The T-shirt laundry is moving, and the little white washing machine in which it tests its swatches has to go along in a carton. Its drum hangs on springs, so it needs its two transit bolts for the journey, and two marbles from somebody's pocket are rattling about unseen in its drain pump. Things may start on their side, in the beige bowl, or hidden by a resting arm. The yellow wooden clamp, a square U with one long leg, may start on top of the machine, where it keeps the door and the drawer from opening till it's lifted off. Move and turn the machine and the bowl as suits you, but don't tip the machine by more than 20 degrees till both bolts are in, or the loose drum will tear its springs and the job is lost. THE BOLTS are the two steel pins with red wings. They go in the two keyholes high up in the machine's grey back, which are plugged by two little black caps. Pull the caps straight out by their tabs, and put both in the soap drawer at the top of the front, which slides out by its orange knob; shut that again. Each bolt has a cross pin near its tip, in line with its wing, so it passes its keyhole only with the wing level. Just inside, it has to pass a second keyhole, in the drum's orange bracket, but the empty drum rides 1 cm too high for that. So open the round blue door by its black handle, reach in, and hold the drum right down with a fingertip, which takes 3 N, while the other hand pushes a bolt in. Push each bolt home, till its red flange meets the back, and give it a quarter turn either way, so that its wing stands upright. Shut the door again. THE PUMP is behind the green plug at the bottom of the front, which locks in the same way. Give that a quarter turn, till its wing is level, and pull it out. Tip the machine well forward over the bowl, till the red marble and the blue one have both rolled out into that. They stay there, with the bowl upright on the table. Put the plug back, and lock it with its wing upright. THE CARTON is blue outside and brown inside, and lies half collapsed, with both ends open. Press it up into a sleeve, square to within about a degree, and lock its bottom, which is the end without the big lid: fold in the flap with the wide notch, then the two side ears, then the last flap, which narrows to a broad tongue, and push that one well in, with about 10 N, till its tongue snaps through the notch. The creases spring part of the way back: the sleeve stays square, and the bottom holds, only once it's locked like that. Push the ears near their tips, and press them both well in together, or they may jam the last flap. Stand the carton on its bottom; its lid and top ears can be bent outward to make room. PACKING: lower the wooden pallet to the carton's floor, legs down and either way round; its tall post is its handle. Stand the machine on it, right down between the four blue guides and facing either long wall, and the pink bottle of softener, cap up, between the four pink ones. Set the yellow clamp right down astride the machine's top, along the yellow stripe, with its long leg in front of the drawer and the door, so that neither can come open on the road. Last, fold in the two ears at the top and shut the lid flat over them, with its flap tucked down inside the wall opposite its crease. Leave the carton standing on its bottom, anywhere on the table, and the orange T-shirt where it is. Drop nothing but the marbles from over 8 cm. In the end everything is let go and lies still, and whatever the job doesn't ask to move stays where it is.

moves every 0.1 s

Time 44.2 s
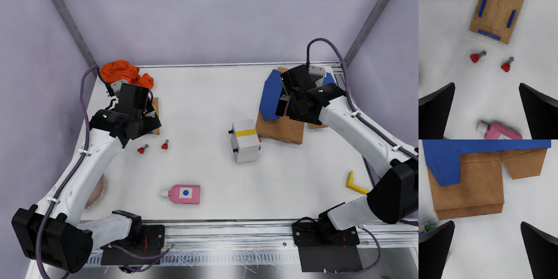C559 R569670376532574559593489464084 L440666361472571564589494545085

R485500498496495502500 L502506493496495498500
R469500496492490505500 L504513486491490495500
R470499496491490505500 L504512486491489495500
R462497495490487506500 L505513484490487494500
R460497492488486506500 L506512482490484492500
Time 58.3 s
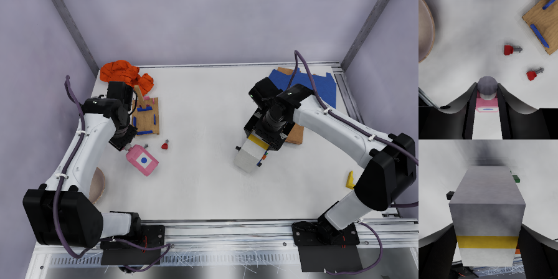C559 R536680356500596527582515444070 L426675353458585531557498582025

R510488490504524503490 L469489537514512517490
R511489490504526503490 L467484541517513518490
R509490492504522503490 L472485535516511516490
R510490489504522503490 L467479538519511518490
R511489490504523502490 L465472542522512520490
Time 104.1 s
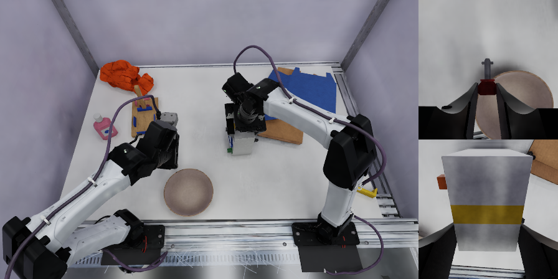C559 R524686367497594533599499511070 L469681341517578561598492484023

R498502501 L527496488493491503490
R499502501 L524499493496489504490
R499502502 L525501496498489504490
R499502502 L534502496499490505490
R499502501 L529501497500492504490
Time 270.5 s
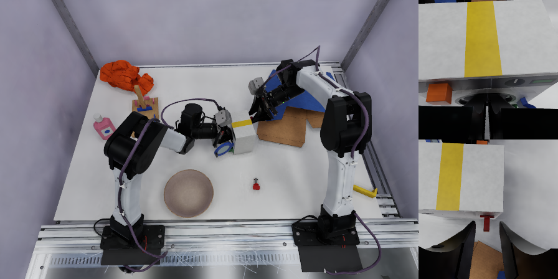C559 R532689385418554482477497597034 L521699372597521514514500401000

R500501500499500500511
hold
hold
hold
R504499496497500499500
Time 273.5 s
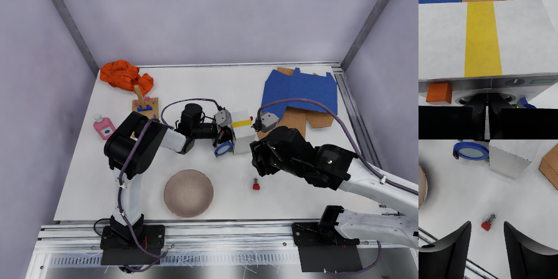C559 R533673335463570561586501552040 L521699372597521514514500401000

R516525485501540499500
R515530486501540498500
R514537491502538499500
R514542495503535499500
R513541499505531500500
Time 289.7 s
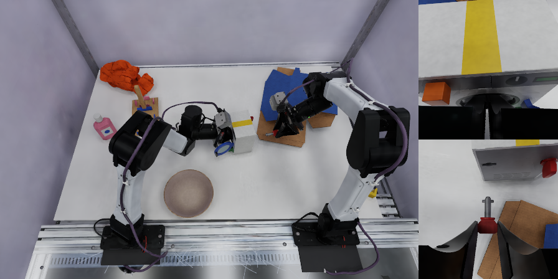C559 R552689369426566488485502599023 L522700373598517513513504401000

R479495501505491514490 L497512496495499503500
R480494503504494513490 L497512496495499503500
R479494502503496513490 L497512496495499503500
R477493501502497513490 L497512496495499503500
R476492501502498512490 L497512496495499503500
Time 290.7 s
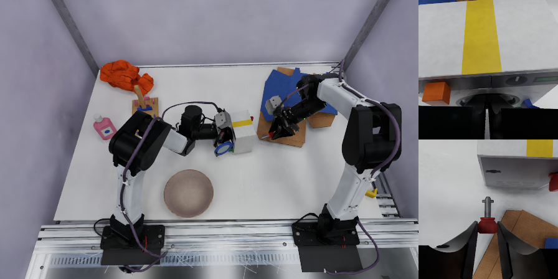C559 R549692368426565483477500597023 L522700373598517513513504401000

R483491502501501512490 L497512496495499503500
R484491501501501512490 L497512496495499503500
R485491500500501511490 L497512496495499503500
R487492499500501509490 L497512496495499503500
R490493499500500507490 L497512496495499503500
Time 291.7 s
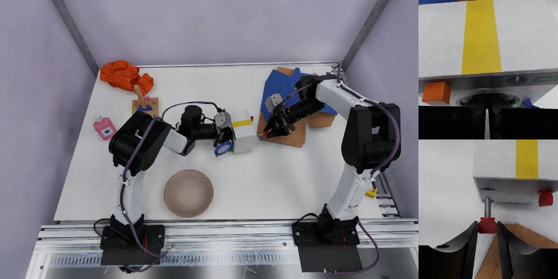C559 R544689369419556484478497598023 L522700373598517513513504401000

R502500500 L497512496495499503500
R502500500 L497512496495499503500
R502500500 L497512496495499503500
L497512496495499503500
L497512496495499503500
R499500499 L497512496495499503500
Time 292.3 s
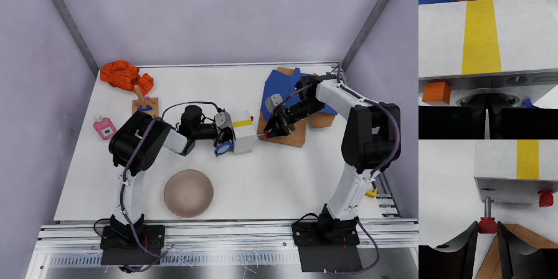C559 R544689368419556483478497597023 L522700373598517513513504401000

R496500500499501499490 L497512496495499503500
R494500499 L497512496495499503500
R493500499 L497512496495499503500
R492500499 L497512496495499503500
R493500499501501499490 L497512496495499503500
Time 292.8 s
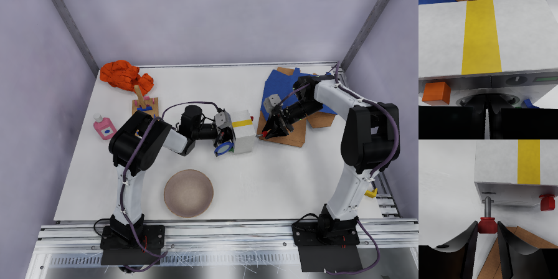C559 R543690368419556483478498597023 L522700373598517513513504401000

R495500500 L497512496495499503500
R496498500 L497512496495499503500
R497497501 L497512496495499503500
R498497501 L497512496495499503500
R496496501 L497512496495499503500
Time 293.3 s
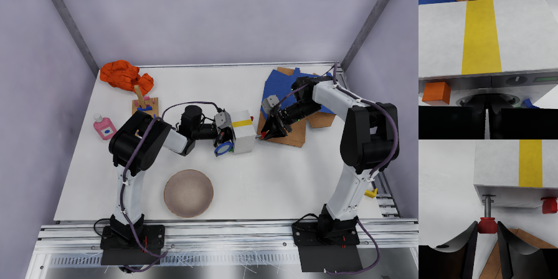C559 R542691368419556482478498597023 L522700373598517513513504401000

R494496501 L497512496495499503500
R493497500 L497512496495499503500
R492498499 L497512496495499503500
R495498500 L497512496495499503500
R497497499 L497512496495499503500
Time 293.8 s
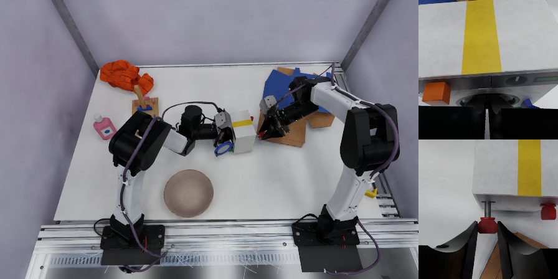C559 R540690368419556483478497597023 L522700373598517513513504401000

R498497500 L497512496495499503500
R499498500 L497512496495499503500
R499498500 L497512496495499503500
R499497500 L497512496495499503500
R499497500 L497512496495499503500
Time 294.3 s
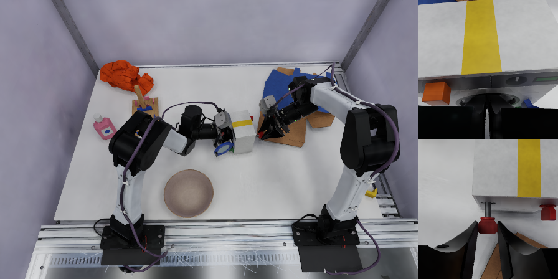C559 R540690368419556484479498598023 L522700373598517513513504401000

R500498500 L497512496495499503500
L497512496495499503500
L497512496495499503500
L497512496495499503500
L497512496495499503500
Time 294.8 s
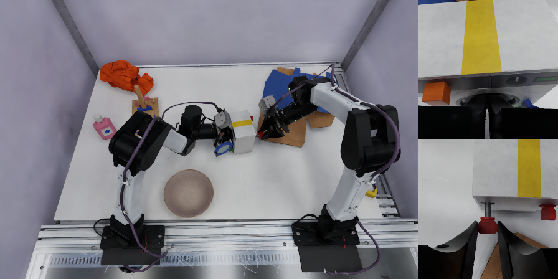C559 R540690368419557484479497598023 L522700373598517513513504401000

L497512496495499503500
L497512496495499503500
R497498500 L497512496495499503500
R494498500 L497512496495499503500
R491498500 L497512496495499503500
R489497499 L497512496495499503500
R488497499 L497512496495499503500
R488497499 L497512496495499503500
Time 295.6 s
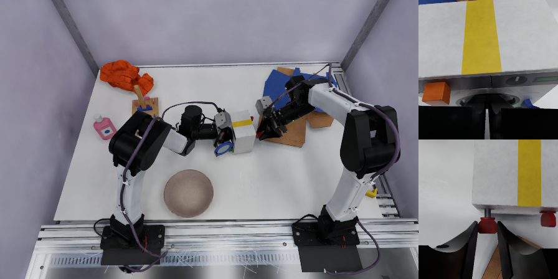C559 R538690367420558484478497598023 L522700373598517513513504401000

R488497499 L497512496495499503500
R488496498 L497512496495499503500
R490496499 L497512496495499503500
R493496499 L497512496495499503500
R495496500 L497512496495499503500
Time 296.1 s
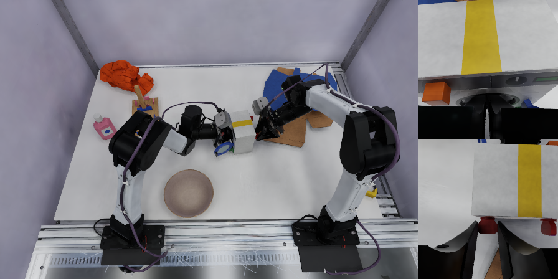C559 R536690367421559484479497598023 L522700373598517513513504401000

R495496500 L497512496495499503500
R495496500 L497512496495499503500
R495496500 L497512496495499503500
R496496500500499503490 L497512496495499503500
R496496500 L497512496495499503500
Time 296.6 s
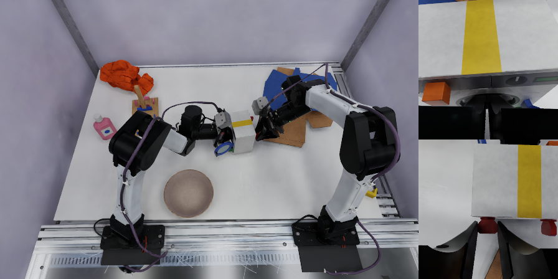C559 R535690367421559484479498598023 L522700373598517513513504401000

R496496500 L497512496495499503500
R496496500 L497512496495499503500
R496496500 L497512496495499503500
R496497500 L497512496495499503500
R496497500 L497512496495499503500
R497496500 L497512496495499503500
R497497500 L497512496495499503500
R497497500 L497512496495499503500
R497497500 L497512496495499503500
R497497500 L497512496495499503500
R496496505507500504490 L497512496495499503500
R494495511514500505490 L497512497495499503500
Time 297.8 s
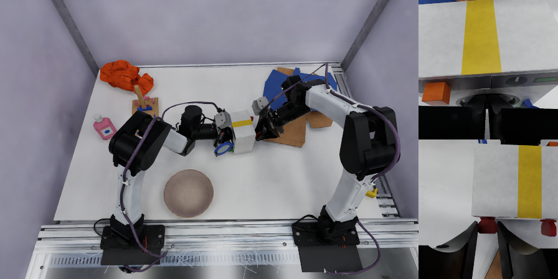C559 R535690366420558484479497598023 L522700373598517513513504401000

R494494513520500506490 L497512497495499503500
R494493514524500506490 L497512496495499503500
R495493515524500506490 L497512496495499503500
R495492515524500506490 L497512497496499503500
R495491516525500506490 L497512497495499503500
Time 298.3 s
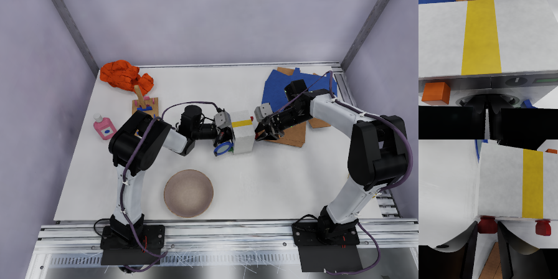C559 R535690366418557494479480596023 L522700373598517513513504401000

R494489517527500506490 L497512497495499503500
R495488517529500506490 L497512497495499503500
R495487518530500506490 L497512497496499503500
R495486518531500506490 L498512497496498503500
R496485517531500506490 L498512497495498503500
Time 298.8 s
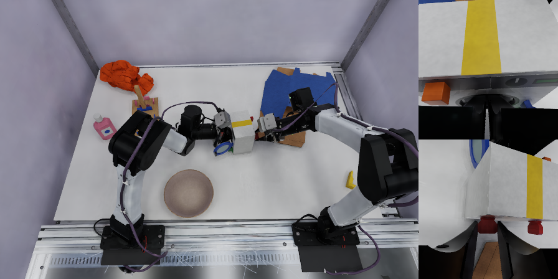C559 R535690366415553505480460589023 L522700373598517513512504401000

R496484517531500506490 L498512497495498503500
R497484516531500505490 L498512497496498503500
R497483516531500505490 L497512497496498503500
R498483516531500505490 L497512497496498503500
R498482516531500505490 L497512497496498503500
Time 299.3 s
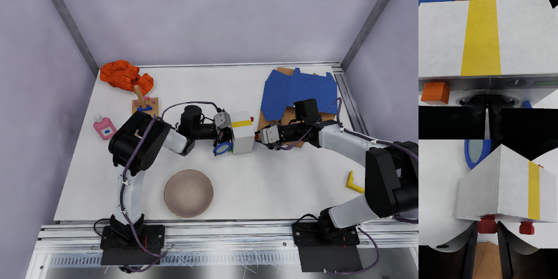C559 R535690366413546515482441579023 L522700373598517513512504401000

R499482516531500505490 L498512497496498504500
R499481515531501504490 L498512497496498504500
R499481515531501504490 L497512497495498503500
R500480514531501504490 L497512497495498503500
R500480514531501504490 L497513497495498504500
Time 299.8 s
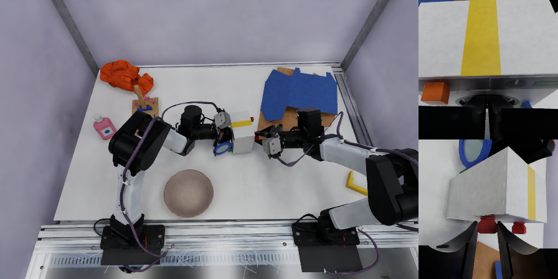C559 R535690366411539522485427566023 L522700373598517513512504401000

R500480514530501504490 L497512497496498504500
R500479513530501504490 L497512498496498504500
R501479513529502504490 L497511497495498504500
R501479512529502504490 L497510497495498504500
R501483510526502503490 L497504497494498504500
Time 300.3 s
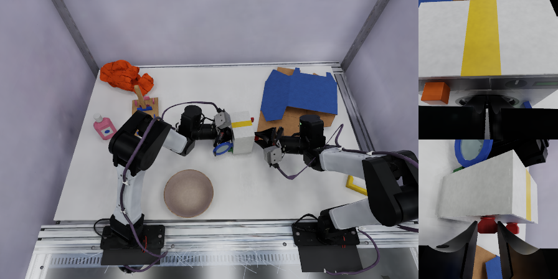C559 R535690365409532528487417554023 L522700372598517512511504401000

R502488509523502502490 L496499497494498504500
R502488510520502502490 L496499498494497504500
R502492509516502501490 L496497499496497504500
R503495508513502500490 L497495500497497503500
R503498507510503499490 L498494501498498502500
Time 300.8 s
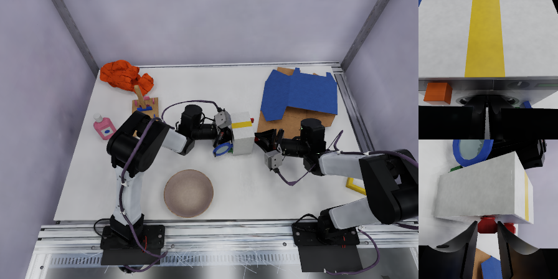C559 R535690365409529529488413548023 L522700372597519512512501401000

R503499507509503499490 L499493501
R504499507509503499533 L499493502
R504499507509503499533 L499493502
R504499508509504499530 L499493502
R508504511507507497500 L499493502
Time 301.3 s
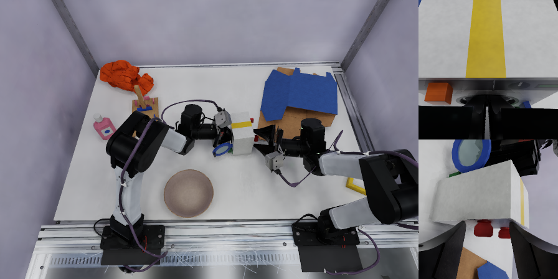C559 R533689364407526526488411545054 L521700372597520512512500401000

R508504511506508497500 L500493502
R508505511505508497500 L500493502
R508505511504508497500 L500493502
R508506511502508497500 L500493502
R508506511501508497500 L500493502
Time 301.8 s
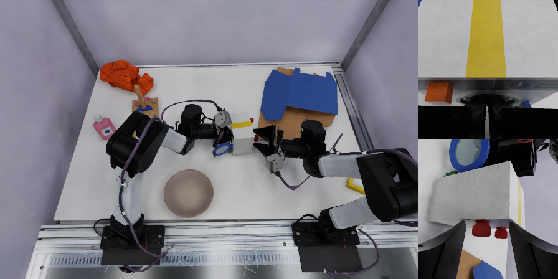C559 R533688364407524527489409540054 L521700372597520512512500401000

R511506511500507497500 L500493502
R513506510499507497500 L500493502
R515505508499505497500 L499493502
R513505506498504498500 L499493502
R511505505497504498500 L500493502
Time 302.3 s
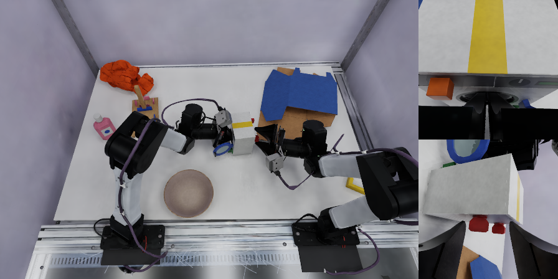C559 R535688366408524531488408537054 L521700372597522513514498401000

R508505503496503498500 L501493501
R507505502496503499500 L502493501503500498500
R506504503496503499500 L502494501503500498500
R506503503497503499500 L501494501503500498500
R506503503497503499500 L501495502
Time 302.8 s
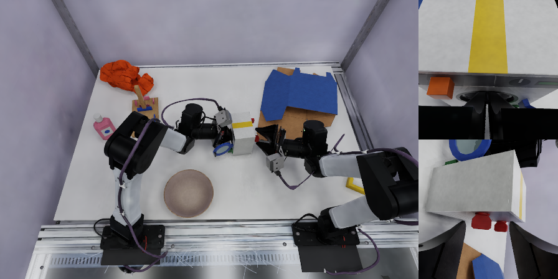C559 R536690366408525531488409539054 L521700372597523513514498401000

R505502503498502499500 L501495501
R503499503 L501495501
R501497503 L501495501
R500495503 L501495502
R500495504 L501495502
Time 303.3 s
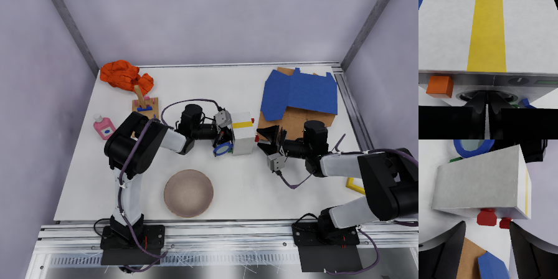C559 R537691366409527531488410542054 L521700371597522514514499401000

R499496503 L501495502
R500498503 L501496502
R500499502 L501496502
L501496502
L501497501
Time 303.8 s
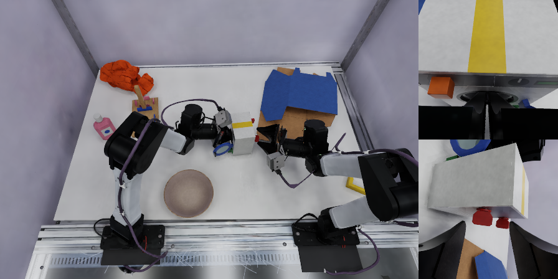C559 R537690367409527532488409540054 L521700372597522514514499401000

L501497501
L501497501
L501497501
L501497501
L501497501
L501497501
L501497501
L501497501
L501498501
L501498501
R502509494491500499500 L501498501
